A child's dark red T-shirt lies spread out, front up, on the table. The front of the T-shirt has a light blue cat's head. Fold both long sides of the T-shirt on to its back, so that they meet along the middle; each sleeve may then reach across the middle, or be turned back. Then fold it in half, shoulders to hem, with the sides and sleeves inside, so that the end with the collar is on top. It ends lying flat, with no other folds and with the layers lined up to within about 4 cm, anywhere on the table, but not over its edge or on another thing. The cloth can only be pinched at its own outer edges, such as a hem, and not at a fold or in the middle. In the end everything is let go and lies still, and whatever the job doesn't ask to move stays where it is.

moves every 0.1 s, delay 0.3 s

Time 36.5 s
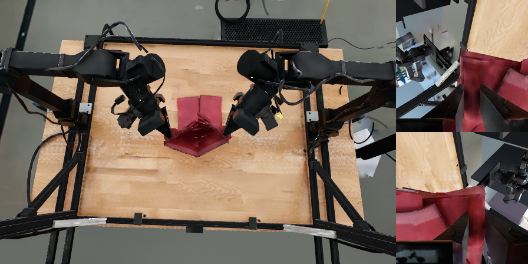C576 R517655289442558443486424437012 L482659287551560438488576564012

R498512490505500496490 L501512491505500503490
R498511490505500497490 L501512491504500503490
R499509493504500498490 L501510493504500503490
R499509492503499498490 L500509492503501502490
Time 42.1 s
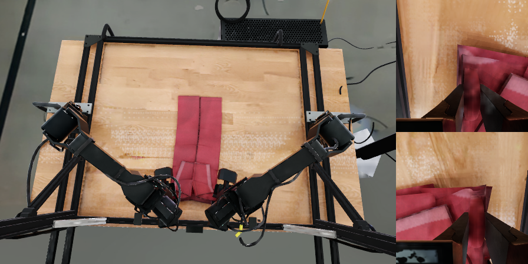C576 R513715244466594493478485404012 L481721245532595493485513598012

R499505498502500500490 L500504498501500500490
R499505498 L501505499502500500490
R499504498 L500505499
R499504499501500499490 L501504499502500501490
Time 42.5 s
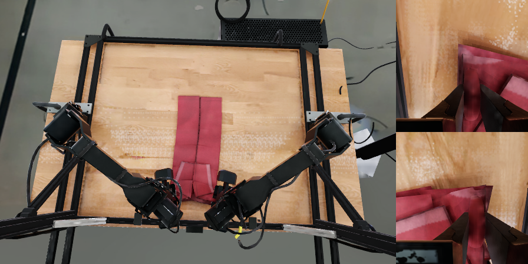C576 R513717243467594495478487403012 L481723244531595494485511598012

R499504499 L500505499
R500504499502500499490 L500504498
R500503499 L499503500
L500502501
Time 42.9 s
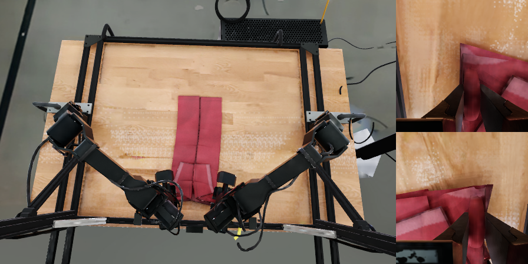C576 R512718243468595496478489403012 L481724244530595496485509598012

L500503501
L499502500
hold
L500502501
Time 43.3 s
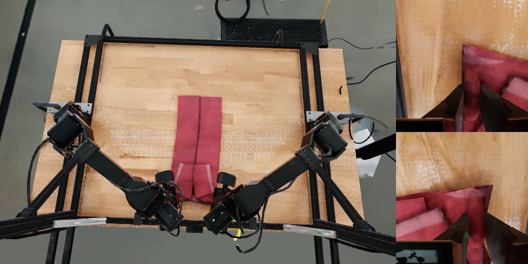C576 R513719243468595498478491403012 L481725243531595496485509598012

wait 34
R500500500500500500519 L499501500501500500519
R500500500500500500519 L500500501501500500519
R500500499499500500515 L500500500500500500515
L502496499
L500498499
L501498499
hold
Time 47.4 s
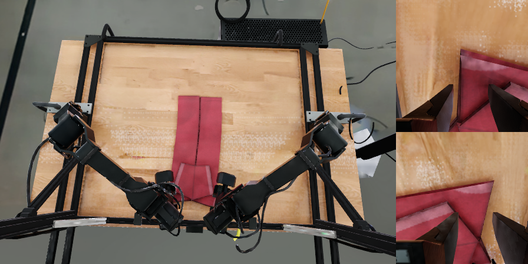C576 R512719242468595498478490403029 L480726244530595497485507599029

R502494501500501500511 L498493500500500500511
R504488500500500501511 L496489502500500500511
R505486500500500500507 L495486501500500500506
R503490501 L497489501
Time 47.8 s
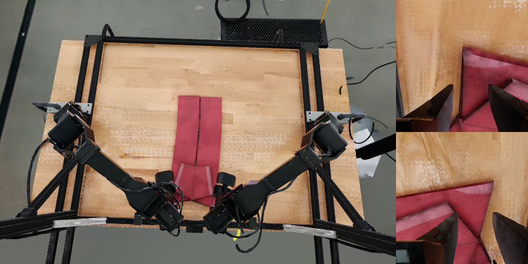C576 R512719243468595497478490403031 L481725244530595497485508599031

R504494500503500504500 L496493499502499496500
R505498498504501509500 L496494498503499491500
R505500497504501509500 L495495499504499491500
R505501498504501508500 L496495500504500492500
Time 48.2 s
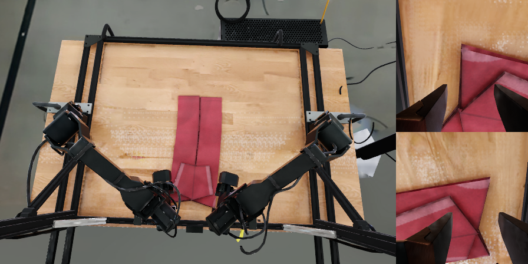C576 R514715243468595498478490403039 L479721244531595498485507599039

R504500500504500507500 L496496501504500493500
R504500498504500507500 L497496499503499493500
R503499498503500506500 L497496498503499494500
R503500499503501506500 L497496500503500494500
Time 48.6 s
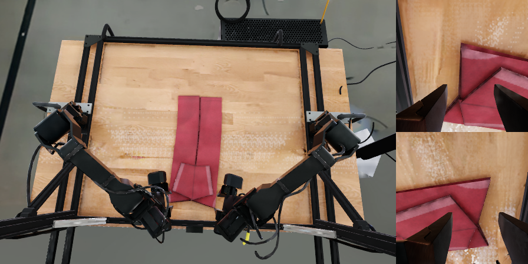C576 R516714242457590504478494403039 L477718244542591502486504599039

R503500499502501505500 L497496501502500494500
R503501500502501505500 L497497500502500495500
R503500499502500505500 L498498499503499495500
R504501499503500505500 L497497499503499495500
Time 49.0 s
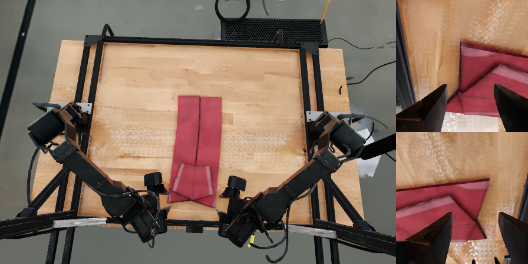C576 R517714241450586508478496402039 L476717243550587506485502599039

R502500499502500504500 L498498499501500496500
R502500500502500503500 L498498500501500497500
R502500499502500504500 L498497500502500496500
R503501500503501505500 L497497500503499495500
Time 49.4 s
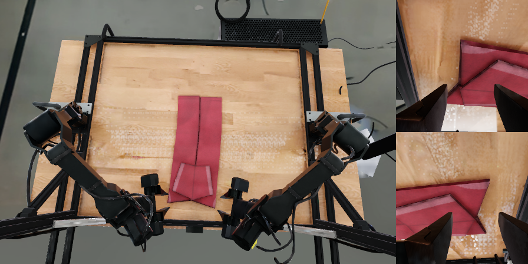C576 R519714241444582511478498402039 L475716243556583508486500599039

R503500500503501506500 L497497500503500494500
R503500499502500505500 L497497500502500495500
R503501499502500503500 L498498499502500496500
R501500499486517505500 L499500500487483496500
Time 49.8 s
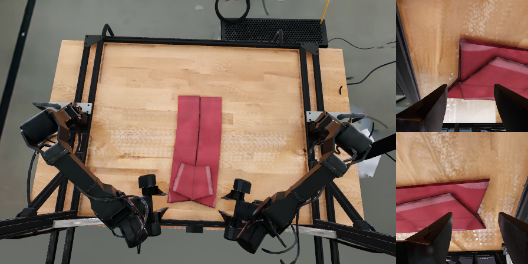C576 R519714240439578514478500402039 L474715243561579511485498599039

R500500501471534507500 L500500500471466495500
R500500501463543507500 L500500500463457494500
R500500500464542507500 L500500500463458494500
R500500500464542507500 L500501500464458493500
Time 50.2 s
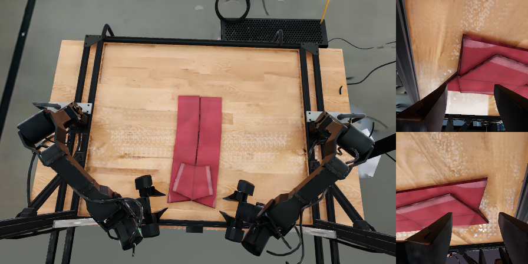C576 R520714240436575516464489407039 L473714242565575512472509596039

R500501500463542508500 L500501501464458494500
R500500499464542508500 L500500500464458494500
R500500500464542507500 L500500500464458494500
R500500500464542507500 L500500499464458493500
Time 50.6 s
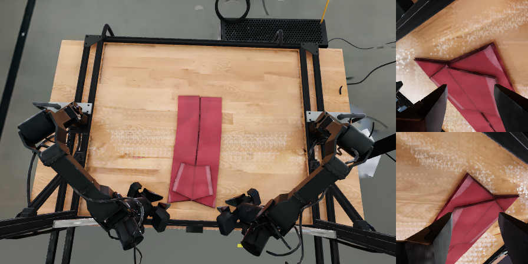C576 R520714241436575516426446459039 L474713242564576512429552547039

R500500500464542507500 L500501500464458493500
R500500499463542508500 L500500500464458494500
R499501500464542508500 L500500500463458494500
R500501501464542507500 L501499500464458493500
